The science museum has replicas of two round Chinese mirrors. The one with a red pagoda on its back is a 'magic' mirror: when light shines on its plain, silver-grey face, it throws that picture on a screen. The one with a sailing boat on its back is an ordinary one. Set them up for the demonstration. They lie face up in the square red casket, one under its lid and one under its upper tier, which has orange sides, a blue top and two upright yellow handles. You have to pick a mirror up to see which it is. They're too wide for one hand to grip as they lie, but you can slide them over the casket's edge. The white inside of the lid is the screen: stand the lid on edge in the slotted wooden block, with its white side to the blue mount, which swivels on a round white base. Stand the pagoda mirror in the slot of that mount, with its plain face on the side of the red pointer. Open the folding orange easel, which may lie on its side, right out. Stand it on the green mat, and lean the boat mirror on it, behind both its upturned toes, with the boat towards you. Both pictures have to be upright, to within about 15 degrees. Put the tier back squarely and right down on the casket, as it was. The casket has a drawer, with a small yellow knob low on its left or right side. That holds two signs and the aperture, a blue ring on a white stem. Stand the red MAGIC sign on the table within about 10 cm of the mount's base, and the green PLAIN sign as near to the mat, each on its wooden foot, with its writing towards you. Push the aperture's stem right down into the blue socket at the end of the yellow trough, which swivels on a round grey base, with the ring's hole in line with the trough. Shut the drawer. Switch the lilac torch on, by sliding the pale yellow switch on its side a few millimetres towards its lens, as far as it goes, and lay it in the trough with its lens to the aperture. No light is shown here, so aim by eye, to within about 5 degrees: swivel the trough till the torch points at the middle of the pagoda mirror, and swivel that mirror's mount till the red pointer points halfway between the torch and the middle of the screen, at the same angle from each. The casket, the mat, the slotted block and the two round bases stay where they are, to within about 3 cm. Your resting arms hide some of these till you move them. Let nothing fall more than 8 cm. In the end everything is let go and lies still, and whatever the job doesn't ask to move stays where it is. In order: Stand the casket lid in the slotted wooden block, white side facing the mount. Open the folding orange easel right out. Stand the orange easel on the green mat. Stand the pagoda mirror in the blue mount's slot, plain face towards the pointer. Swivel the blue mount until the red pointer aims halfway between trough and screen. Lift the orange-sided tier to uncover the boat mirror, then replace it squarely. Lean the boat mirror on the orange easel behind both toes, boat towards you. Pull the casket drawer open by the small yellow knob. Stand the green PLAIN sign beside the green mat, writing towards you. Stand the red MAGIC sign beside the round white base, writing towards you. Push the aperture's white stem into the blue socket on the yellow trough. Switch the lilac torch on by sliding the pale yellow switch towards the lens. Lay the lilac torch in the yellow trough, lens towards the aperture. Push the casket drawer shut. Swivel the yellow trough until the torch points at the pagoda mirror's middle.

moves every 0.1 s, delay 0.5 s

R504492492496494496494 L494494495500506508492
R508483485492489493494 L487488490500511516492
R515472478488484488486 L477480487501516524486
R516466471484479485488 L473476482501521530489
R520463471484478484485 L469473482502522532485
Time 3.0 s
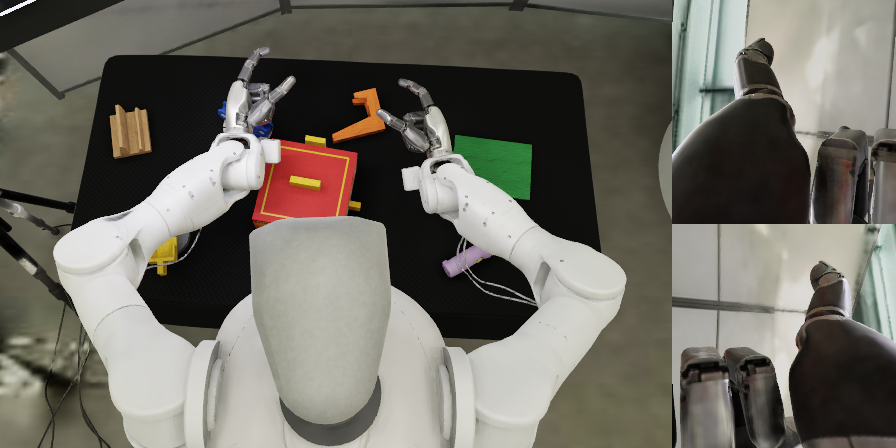C572 R528757396413493548457463418095e601723291 L475745407582479553456536582097e402721303

R518464470484477484489 L471473482502523532489
R514471477488483488491 L477479486501517525491
R511478484492488492495 L483484490501512518495
R505490492495494496500 L492492495500506509500
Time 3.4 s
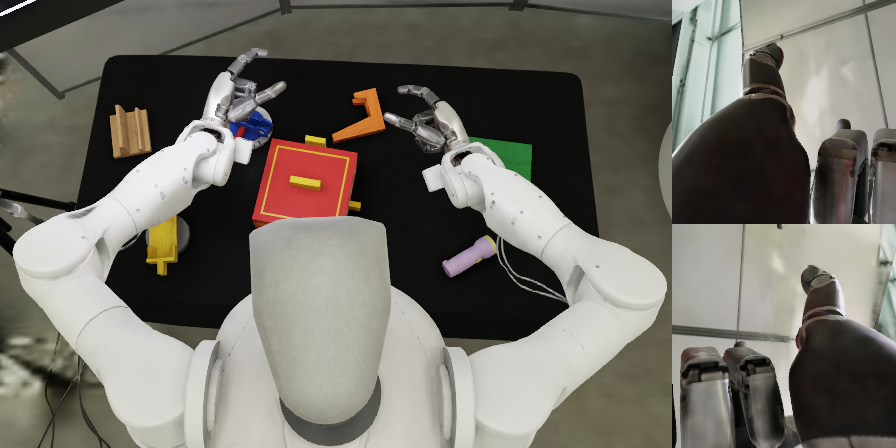C572 R532747386404516524472453417077e609711287 L468738400595511530468523592078e392708299

R501497499 L498497500
hold
hold
hold
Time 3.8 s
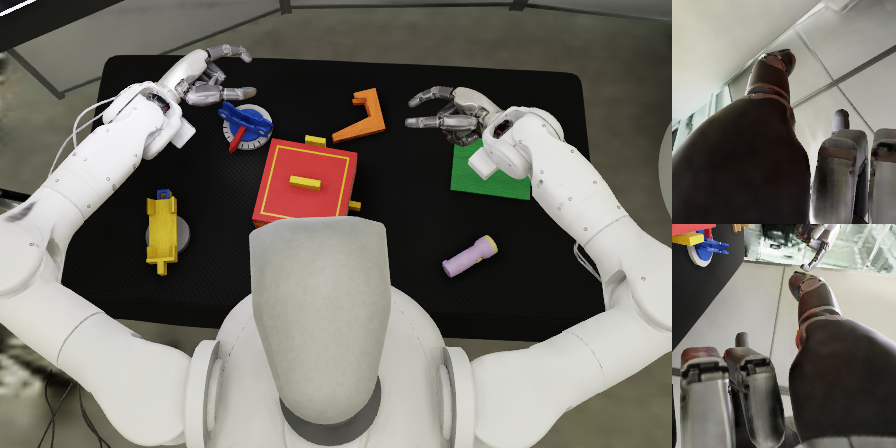C572 R538735376407536492484441421060e615700282 L458729393588547504489513599060e385695294

R491506498502500498500 L497507488493497494500
R482512496504501497500 L494515477486495489500
R474518494506501495494 L489524465479492484500
R470521493507500493494 L487529454473489480500
R465524492508499492493 L485531452471488479494
R463526491509499491495 L485531452471489479494
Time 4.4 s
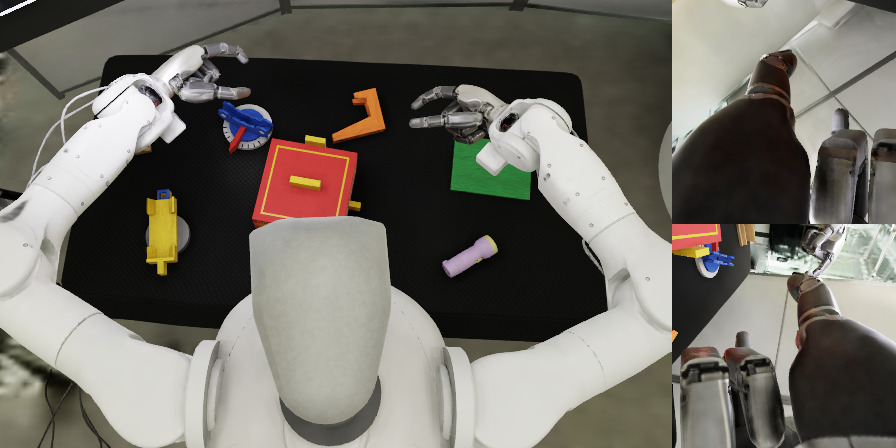C572 R537735375408538492483442420060e615700282 L457729391589545503488518598060e383694290

R462527490509498490494 L485531452471489479500
R463528489510496489495 L486531451471489479500
R463528488511494488495 L486531451472489479495
R463528487511493487500e480498526 L486530451472489479495
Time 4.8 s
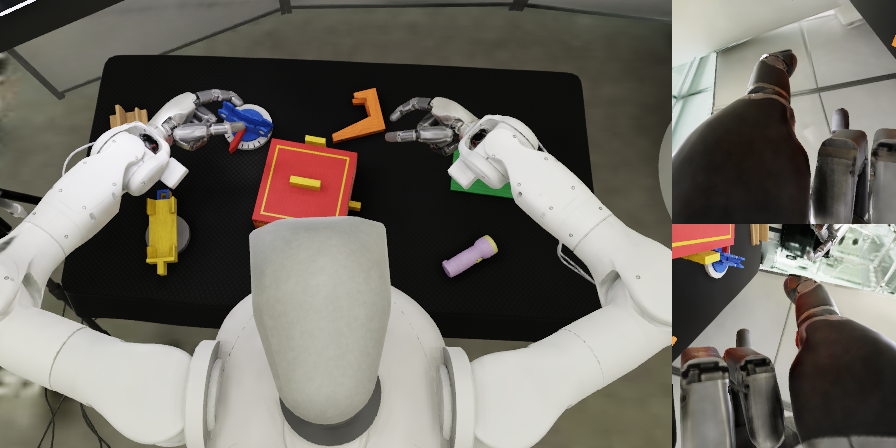C572 R524744372412547497477453415051e612702286 L453741372598518504486556582057e377696278

R467526487511492488500e479495525 L486530451471489479500
R471523489511492489500 L487531451471489479500
R477519490508493490500 L490524462477491484500
R482516491507493492500 L493517472484494489500
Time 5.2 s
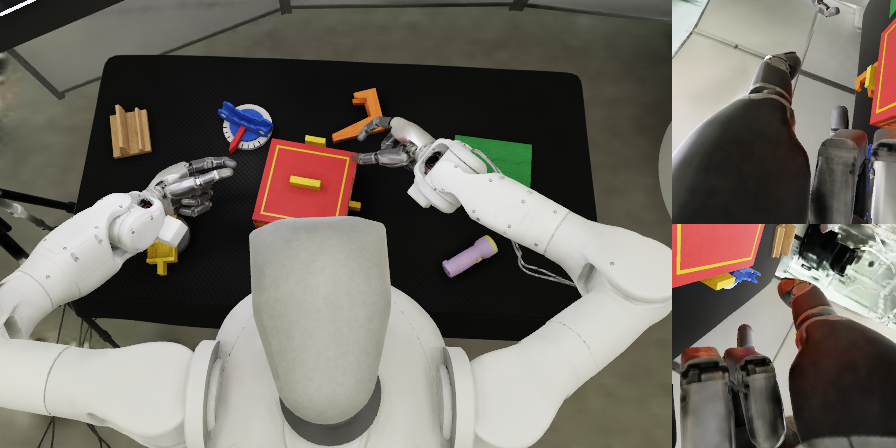C572 R509756368421562502476472407041e606704293 L448754351598489519500588548051e373696264

R491508496504496496500 L496509486492497494500
R497502499e496494504 L499503497
Re498494503
hold
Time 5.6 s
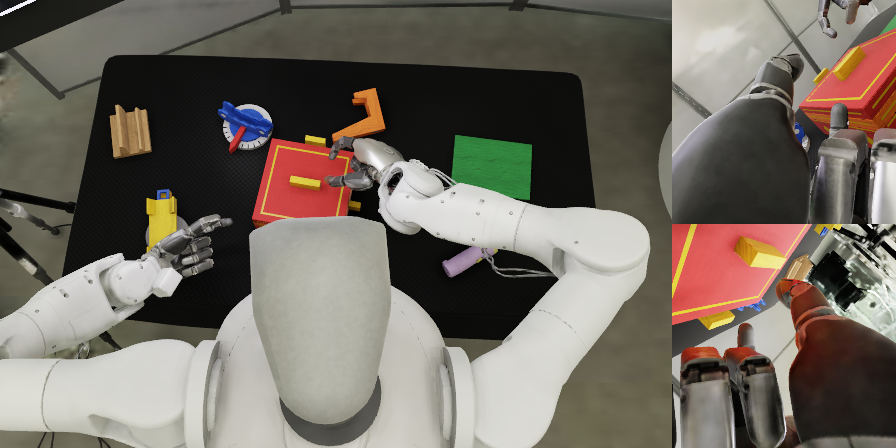C572 R496767362432574504483490402040e599704302 L444766331587473542524596513049e372695256

hold
hold
R493507500
R486514500
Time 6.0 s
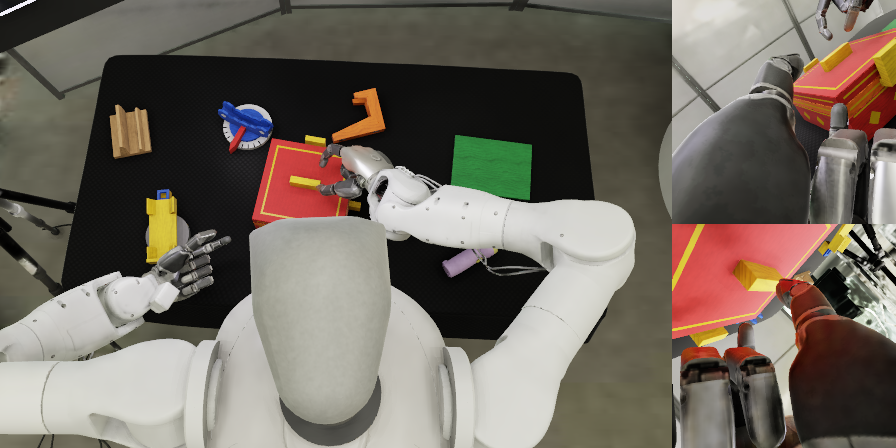C572 R494769361435576504486494401040e595703305 L443768327584471546529595507049e372695255

R484517500
R485516500e481501512
R489512500e484497511
R492506501
R493503501500500499481
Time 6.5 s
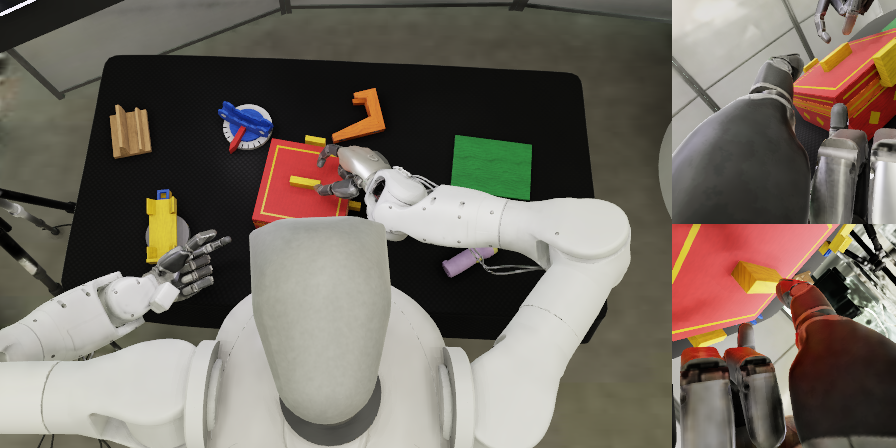C572 R491771361435576504486494401040e593704306 L443768327584471546529595507049e372695255

R493500502500500499481
R496499502500500500475
R499500500500500500481e497495502
R500500500500500500489e498495502
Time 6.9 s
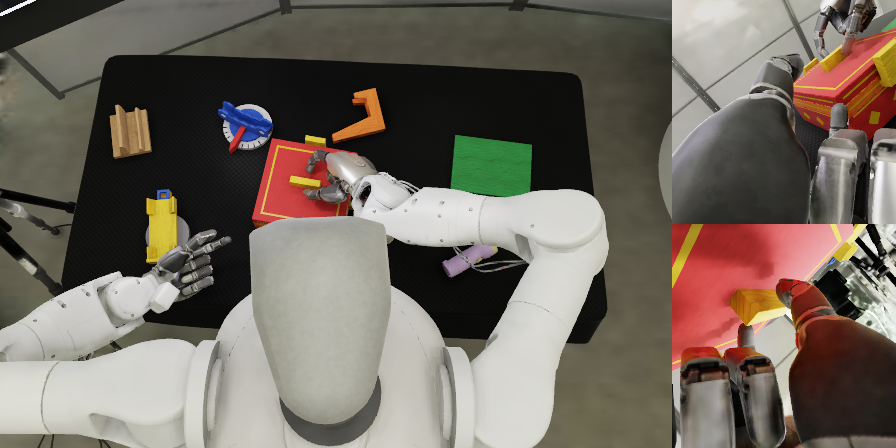C572 R486777361435576504487494401040e587705310 L443768327584471546529595507049e372695255

R500500500500500500489
R500500500500500500489
hold
hold
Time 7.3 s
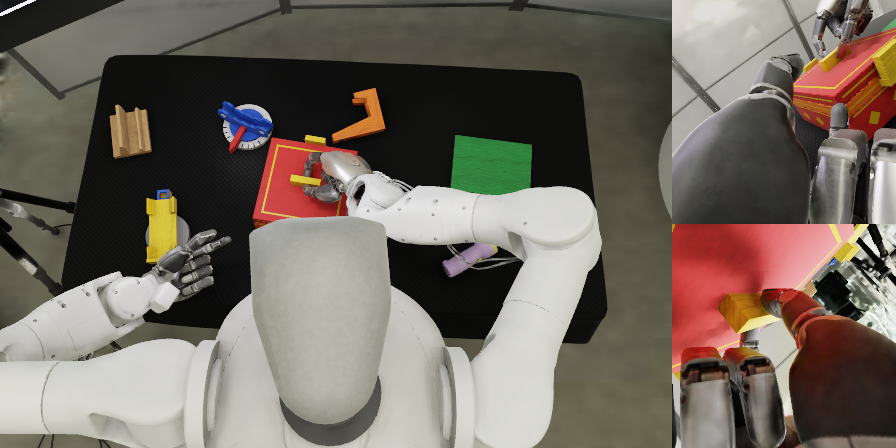C572 R485777362435576504487494401014e585705311 L443768327584471546529595507049e372695255

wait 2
R500490500 L504497515
R500479500 L507493529499501500500
R500467501500498500490 L518492529
R499459502499495499490e504466499 L527493526500502498500
R495461509496483493490e494461504 L518496514
R489465514494471488490 L505499503
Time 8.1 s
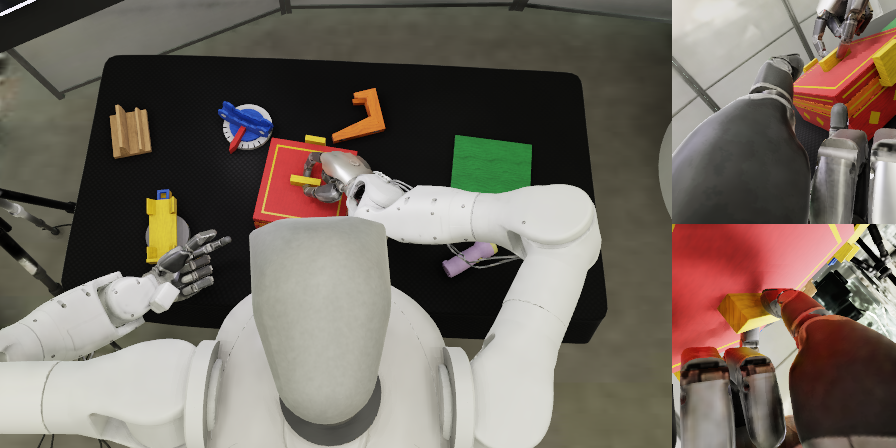C572 R485775362436576504487494401014e585702311 L443768330584471547529595506049e372695257

R473475516497470485490
R457486517501471483490
R458494511503480487490
R466498506503489492490
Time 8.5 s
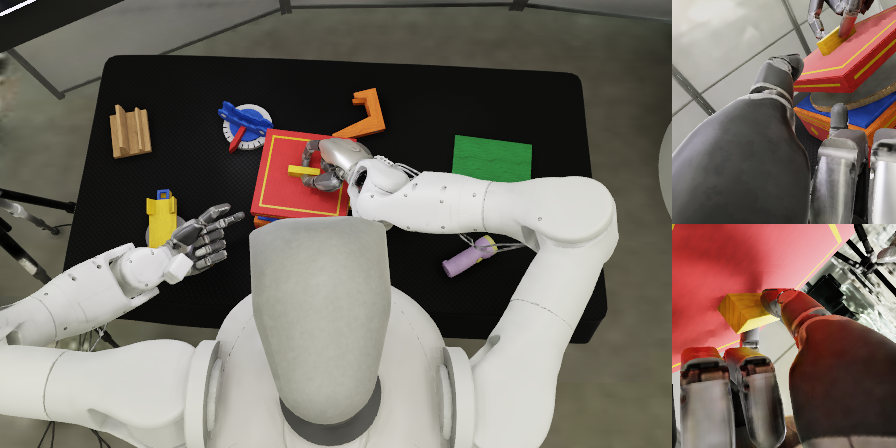C572 R484760363440580493500491400014e582692312 L451765340584470545531595505049e373698263

R483501502501495496490
R495501499
hold
hold
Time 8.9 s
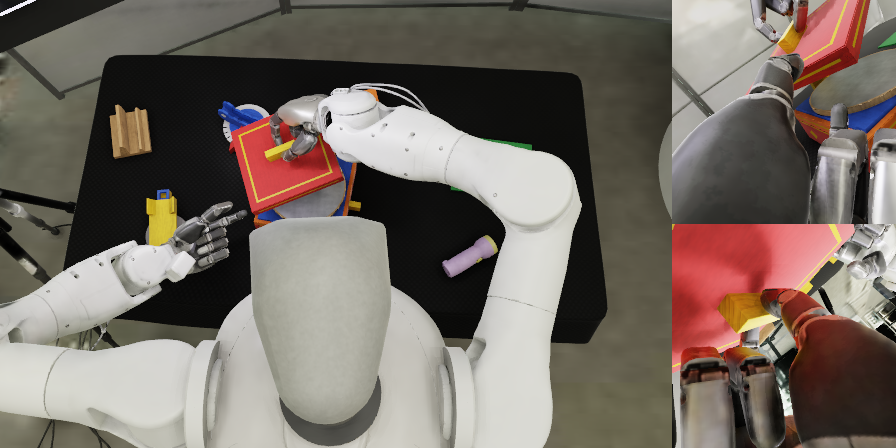C572 R470753370466590473535486407014e567684317 L451765340584470545531595505049e373698264

hold
L508498511
L516496522500499499500
L515496519
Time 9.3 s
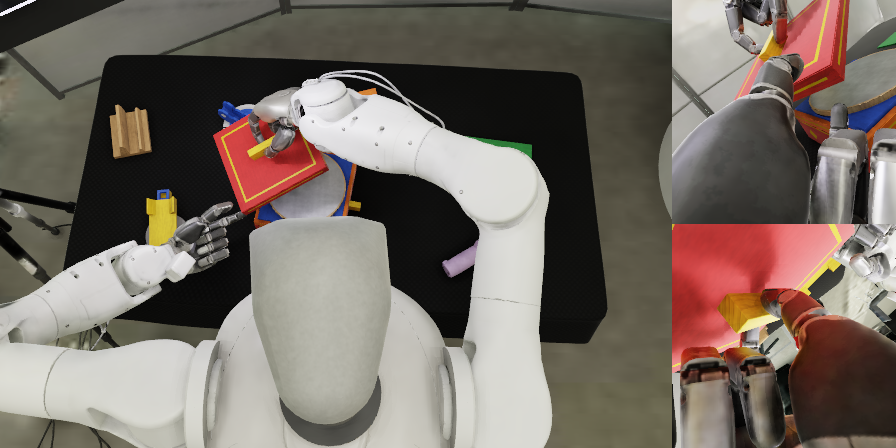C572 R465753370470592473539486409014e558684319 L451765340584470545531595505049e374699266

L510497514
L504495512500500500462
L499494511500500500462
L498496507501500500482
L500499502500500500495
hold
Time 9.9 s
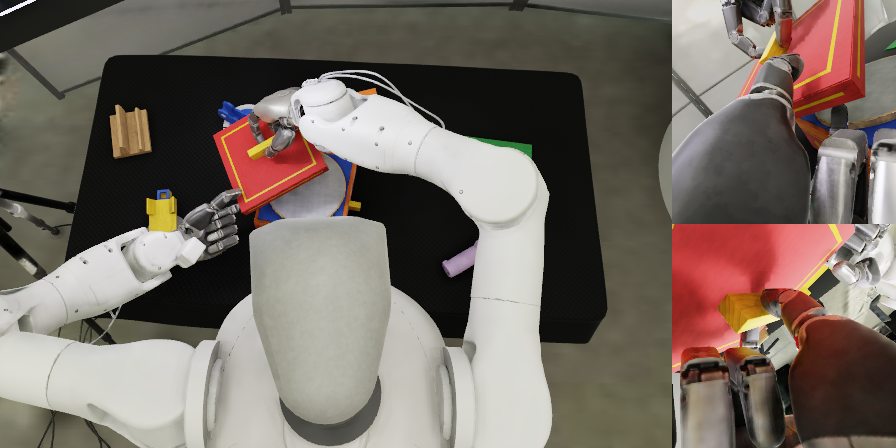C572 R465753370470592473539486409014e558684319 L456764349584469546532595505049e375701270

hold
hold
hold
hold
